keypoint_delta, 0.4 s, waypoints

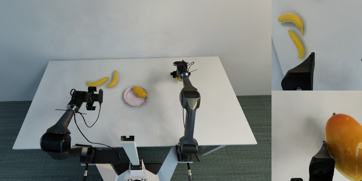R 332 938 736, 20 90 39, 98 -15 -15, 60. L -300 851 486, 4 90 44, -4 44 -90, 99. Camera 995, -2 84 54, 100 3 0

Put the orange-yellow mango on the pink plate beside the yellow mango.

R500476496540490503460503514 L500500500500502496500498504
